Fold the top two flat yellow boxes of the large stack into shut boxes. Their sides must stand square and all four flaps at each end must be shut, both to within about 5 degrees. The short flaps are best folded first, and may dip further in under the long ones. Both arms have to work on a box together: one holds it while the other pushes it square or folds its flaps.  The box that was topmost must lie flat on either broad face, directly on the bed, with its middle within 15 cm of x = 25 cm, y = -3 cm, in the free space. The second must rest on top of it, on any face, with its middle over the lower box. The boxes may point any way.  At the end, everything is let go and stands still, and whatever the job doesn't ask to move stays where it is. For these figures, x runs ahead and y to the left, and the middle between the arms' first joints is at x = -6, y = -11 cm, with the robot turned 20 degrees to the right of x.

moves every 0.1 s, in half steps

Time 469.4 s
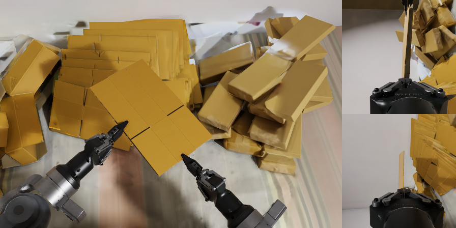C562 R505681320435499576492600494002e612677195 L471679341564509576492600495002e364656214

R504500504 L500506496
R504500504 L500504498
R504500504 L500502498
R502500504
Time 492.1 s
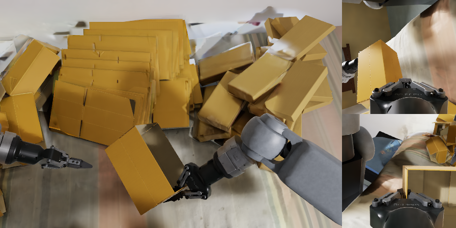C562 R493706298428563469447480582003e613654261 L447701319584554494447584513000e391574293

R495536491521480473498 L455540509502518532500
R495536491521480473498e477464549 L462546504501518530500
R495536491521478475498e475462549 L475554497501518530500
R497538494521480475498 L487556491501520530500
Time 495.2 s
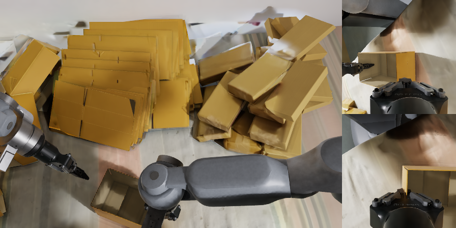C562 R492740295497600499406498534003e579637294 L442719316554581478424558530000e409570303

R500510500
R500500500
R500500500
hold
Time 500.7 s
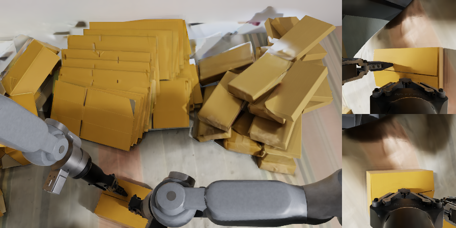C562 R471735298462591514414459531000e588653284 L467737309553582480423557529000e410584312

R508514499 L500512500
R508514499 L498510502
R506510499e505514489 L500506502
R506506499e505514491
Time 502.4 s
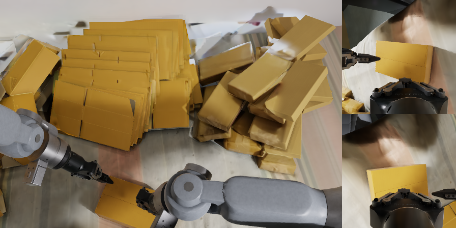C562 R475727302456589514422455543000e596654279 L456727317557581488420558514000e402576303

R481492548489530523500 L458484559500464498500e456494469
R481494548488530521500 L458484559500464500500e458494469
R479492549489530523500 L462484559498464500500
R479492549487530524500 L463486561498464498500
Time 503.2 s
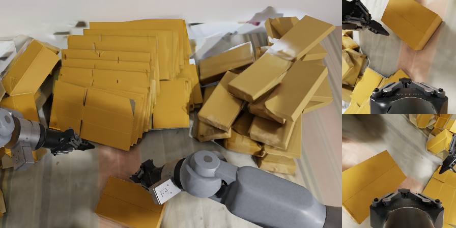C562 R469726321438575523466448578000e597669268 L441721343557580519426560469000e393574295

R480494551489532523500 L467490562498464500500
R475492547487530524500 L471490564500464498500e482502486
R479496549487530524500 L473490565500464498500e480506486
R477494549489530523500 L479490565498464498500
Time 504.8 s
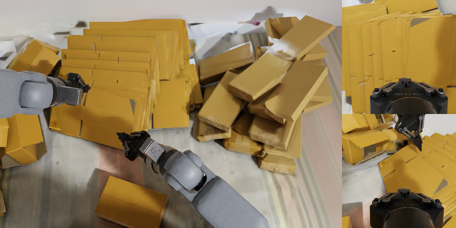C562 R456729357435549558560487579000e570697251 L432720391522580556485560421000e395582303

R483500528494518515500 Le492504497
R488498516497510508500e491498509 Le492504497
R492498515497510506500e500492516
R494496519499510506500
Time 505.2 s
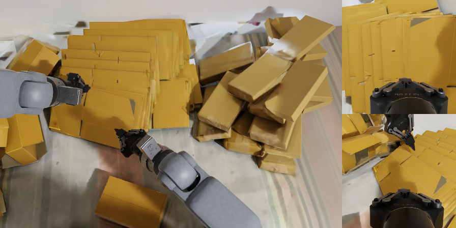C562 R454730360437547562567493574000e566698252 L432720391522580556485560421000e394583302

R492498515497508506500
R489498513497508508500
R492496517497510508500e496492517
R492498515497510508500e501488522
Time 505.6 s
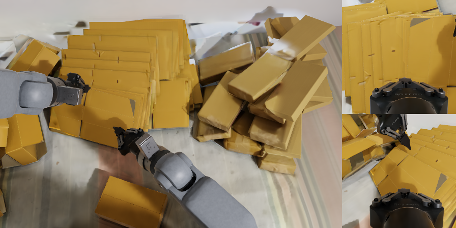C562 R452731362438545564572500569000e564698252 L432720391522580556485559421000e394583302

R496496515500506502500
R497498506
R494492503
R494490503
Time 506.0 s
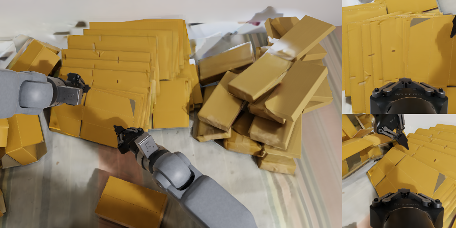C562 R452732364439546565573500568000e564697254 L432720391522580556485559421000e394583302

R494492503
R494492503
R496494502
R498496500
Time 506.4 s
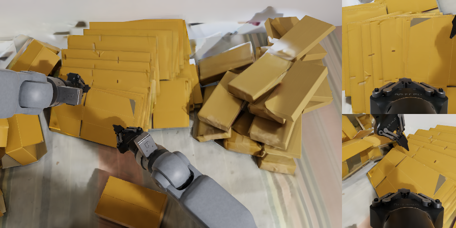C562 R452731364439545565573500568000e564697254 L432720391522580556485559421000e394583302

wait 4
R502502504 L502504502
R505506507 L503510506
R507508509 L503508506498498500500
R505510509e521480526 L505506507
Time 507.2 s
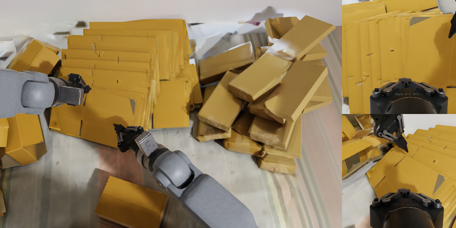C562 R452731365439545566573500568000e564697254 L432721391521580555485559420000e395584303

R505508509500498500500e524476531 L507508509
R511510511 L503508508
R511512511 L503508508
R509512509 L507508509498498500500
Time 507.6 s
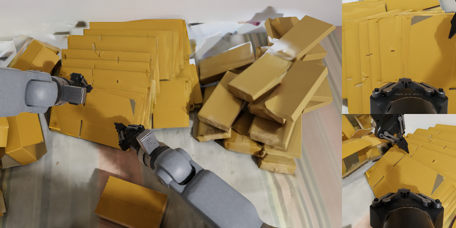C562 R453732367439545565573500569000e567694259 L433723393521581555485558420000e396585305

R507510509500498500500e514484518 L507508507
R507510509e517480522 L505502507
R514512515 L500504504
R511512509
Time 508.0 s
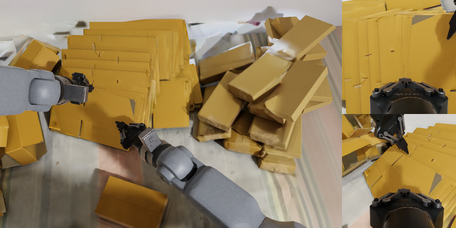C562 R453733368438544564572500569000e568691262 L433724394520581555485558420000e397586306

R506508503 L502502504
R504504502 L502502504
R504502502e512488513 L504504504
Re512486515 L504504504
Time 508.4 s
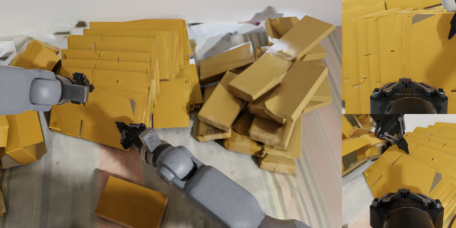C562 R453734368438545564572501569000e569691263 L434725395520581555485558420000e398587307

R506502503 L505502506
R504502500 L503502506
R502502500 L505502506
R500500500 L500500500
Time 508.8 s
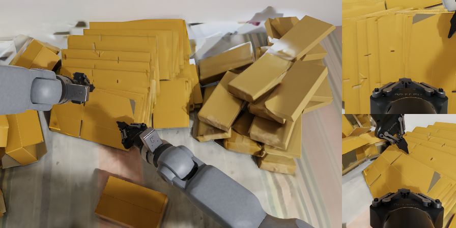C562 R454734368438545564572500569000e570690263 L434726395520581554486557419000e398587307

R500500500
L500498500
L500498498
hold
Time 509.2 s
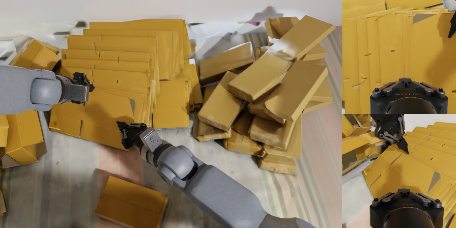C562 R454734368438545564572500569000e570690264 L434725395520581555486558420000e398587307

L499502494
L501504490
L498506486
L498508486
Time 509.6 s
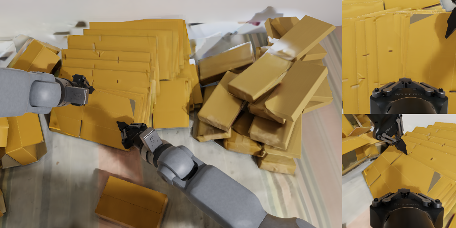C562 R454734368438545564572500569000e570690264 L433726394521581555486558420000e397587307

L499508488
L498508486
Re505492509 L498508486
Re505492509 L499508488
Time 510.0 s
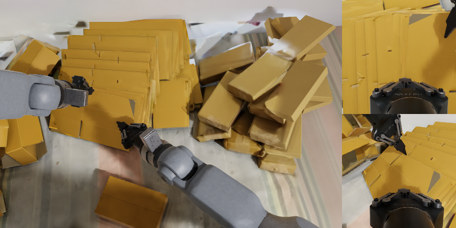C562 R454734368438545564572501569000e570689264 L433726393521580556486559420000e397588307

L501508490
L501508490
L499508488
L499508488
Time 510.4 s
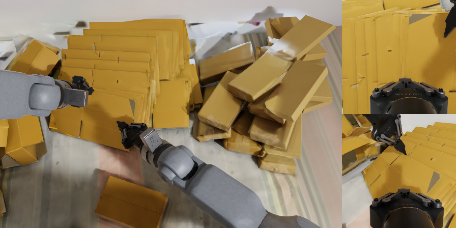C562 R454734369438545564572500569000e570689265 L433726393521580556486559420000e397588307

L501508490
L499506490
L499506490
L501506490
L498502486
L498496482
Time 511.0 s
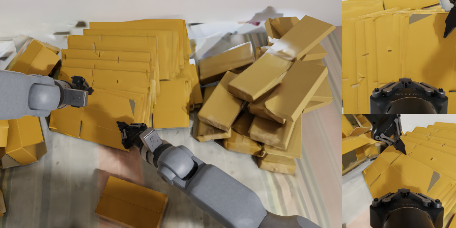C562 R454734368438545564572500569000e571689265 L433726393520580556486559420000e396587306

L495490476
L495488472
L492488465
L491488459
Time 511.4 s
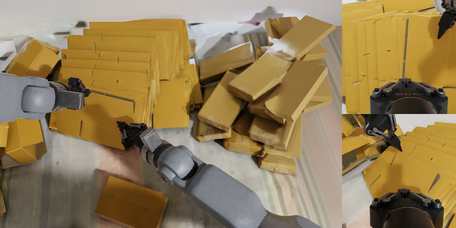C562 R454734368438545564572500569000e571689265 L431722388521581556486559420000e394584303

L491494459
L494500462
L496502468
L499502476
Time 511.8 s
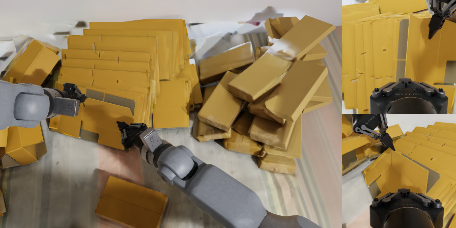C562 R454734368438545564572500569000e571689265 L430721383520581556486559420000e391581299

L499504478
L500506480
L498504482
L499496492
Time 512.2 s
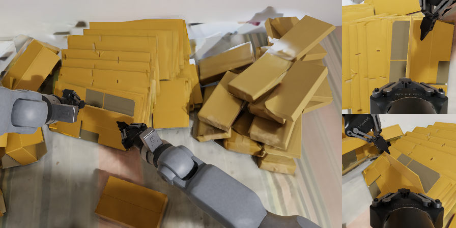C562 R454734368438545564572500569000e571689265 L429723378520582554486557419000e390581298

L499496492
L500496498
L500496502
L501494506
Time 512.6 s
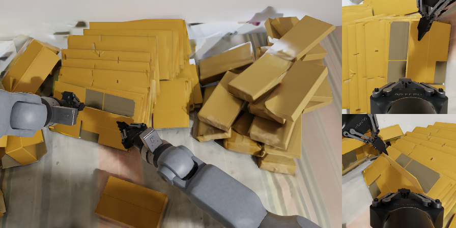C562 R454734368438545564572500569000e571689265 L429723377521582554486557419000e390581298

L501494506
L501494506
L500496504
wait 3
R503486473 L498488496500500502514
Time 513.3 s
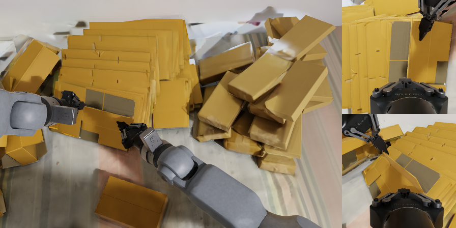C562 R454734368438545565572500569000e571689264 L429722377520581555486558420001e390580297

R508472447 L497478492500500502507
R503466435 L499476490500502500505
R519460460502488496500 L502492486500500500523
R543456485503478490500 L508504481500500500525
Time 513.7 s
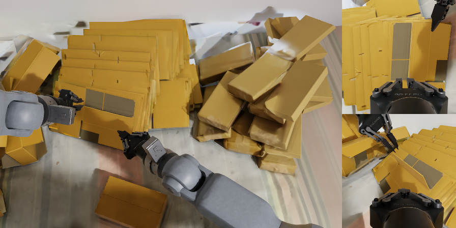C562 R458728358436547561568498573000e580687261 L429718376520581555485558420019e389578295

R557454506505480489500e570436532 L510508479498500500518
R553456504503480490500e568430532 L514524496498500500505
R552456498504476485500 L522540514
R553458502505480487500 L520540520
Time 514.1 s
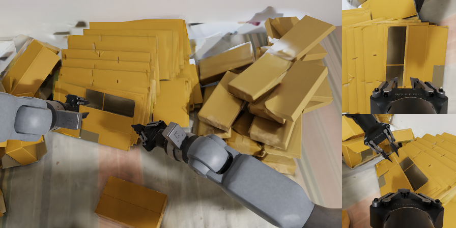C562 R469720359431551551555492583000e593674267 L433724375520581554485558420030e390582299

R553458502503480488500 L512534519502500500490
R554460496503476488500 L508534517502500500490e503534522
R553456504505480489500 L505532511500500500493
R555460504505480487500e538424516 L503516510500498500478
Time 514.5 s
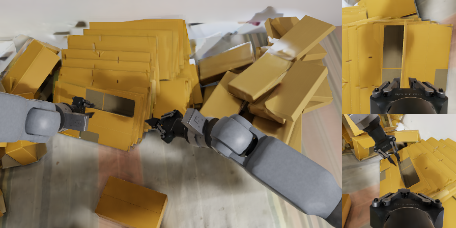C562 R480712358428556541541487590000e602661269 L435730377520581555485558420017e392587303

R554460500502476486500e536418518 L501504506500498500479
R557462508504480485500 L500500504500500500489
R557462508505480487500 L495488494
R558460499503478488500 L495476489
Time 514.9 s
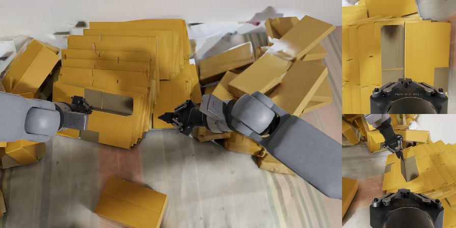C562 R491704357427562529523482596000e607647272 L434729377520581555485558420002e391586302

R557460508503482488500 L498474486
R563456505504478485500 L498450482
R575450501504470483500 L494422479
R576446509504474483500 L518432478502512502500
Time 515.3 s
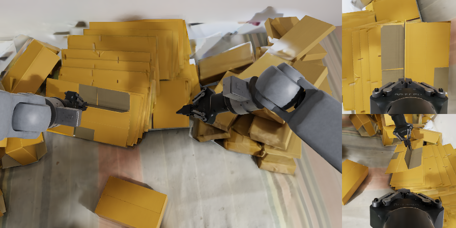C562 R504694356430569516502479598000e610635273 L433717374520581555484559421002e389578295

R568452512504478485500 L537458470503524506500e499466474
R553464504503480488500 L538474465501524506500e504474481
R521460510501490494500 L542466465503526506500
R489452511 L552458460503532508500
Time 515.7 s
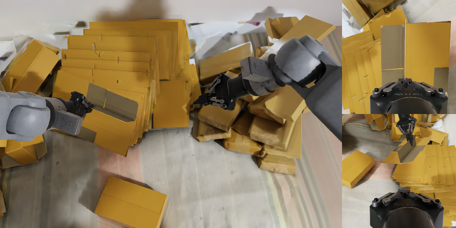C562 R513687358433574510490478597000e610628274 L440710369526581553468559426002e390572291

R475446509 L557454455503536510500
R477444509 L555456455505536509500
R477446511 L555456455503536510500
R477446511 L555456453503536510500
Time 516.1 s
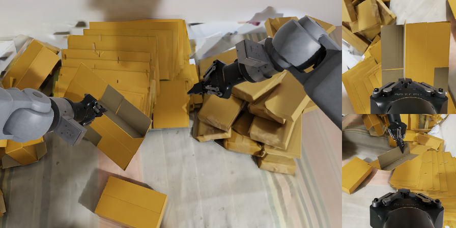C562 R509677360433574510490478597000e607623277 L452701361534581548446558439002e396562285

R477446509 L555452457505536507500e514466466
R477444509 L555456455503536508500e512468464
R477444509 L555454457505536509500
R477444511 L557452457505536509500
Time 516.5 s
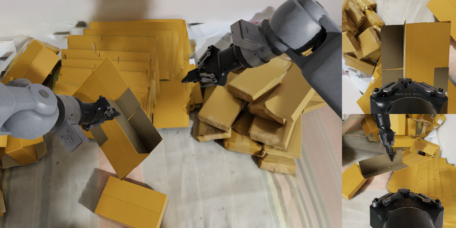C562 R505666361433574510490478597000e604618280 L464691352540582541428556458002e399555278

R477446511 L557454457503536510500
R477446509 L556454459505536509500
R477446509 L554452460505536509500e510478467
R477446509 L554454458505536509500e506482467
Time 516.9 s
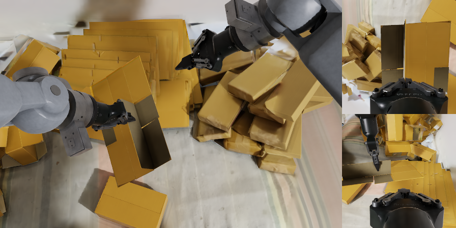C562 R501655363433574510490478597000e600613283 L475681343544584532416551481002e403549271

R477444511 L556452459505536507500
R477444509 L555454457505536509500
R485466506 L532472480505520506500
R492488501 L510490497502506502500
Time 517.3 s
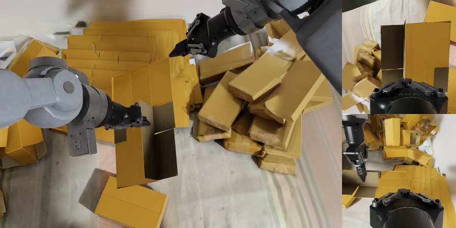C562 R497646365433574510490477597000e596608285 L485673336546585525412547502002e406545266

hold
hold
hold
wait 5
R483524506496498500500
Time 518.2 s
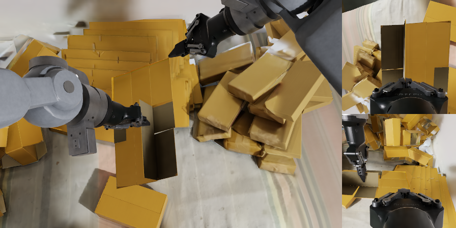C562 R496646365433574510490478597000e595609286 L485673336545586525411546502002e406545266

R465546512494494503500
R457562515492492503500
R462564516492494503500
R477538513
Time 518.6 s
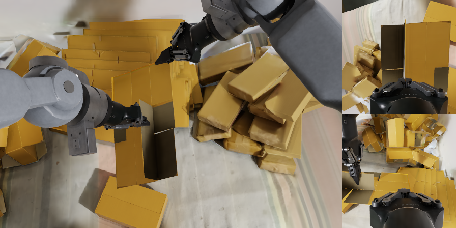C562 R488657368431572503485482597000e588614291 L485673336545586525411546502002e406545266

R474536505
R464544506e479506510
R452560500e472514515
R472542499
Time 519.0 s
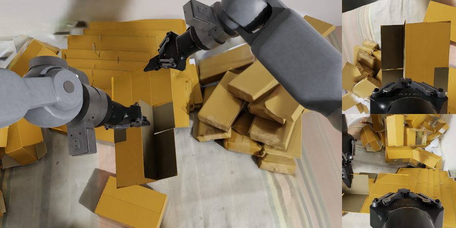C562 R481665368431572503485482597000e584617293 L485673336545586525411546502002e406545266

R503542506
R526554515
R537570508
R542570497
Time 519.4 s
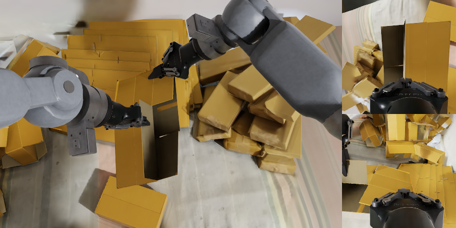C562 R485676369431572503485482597000e585621292 L485673336545586525411546502002e406545266

R534552494
R528548479
R528550467
R526546467
